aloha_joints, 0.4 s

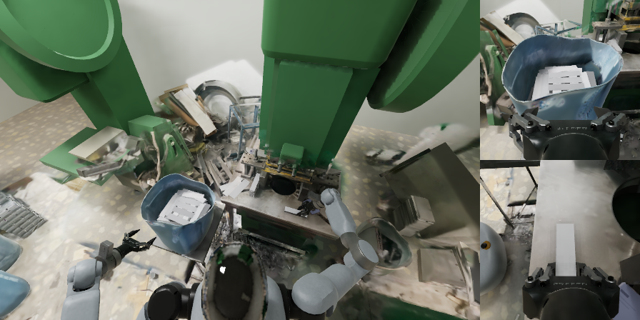R joints -15 38 -28 56 11 -10 -72, 549 -380 21, 14 44 -89, 94 -33 -1, 36. L joints 143 -53 -113 -122 -51 34 51, 297 469 283, 75 -28 -60, -36 -93 -2, 102. Camera -69 -19 1238, 67 2 -74, 1 -100 -2
[2.493, -0.927, -1.966, -2.123, -0.894, 0.589, 0.890, 1.00, -0.262, 0.657, -0.486, 0.985, 0.189, -0.168, -1.255, 0.35]

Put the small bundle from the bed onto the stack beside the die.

[2.493, -0.927, -1.966, -2.123, -0.894, 0.589, 0.890, 1.00, -0.231, 0.629, -0.474, 1.032, 0.198, -0.195, -1.280, 0.20]
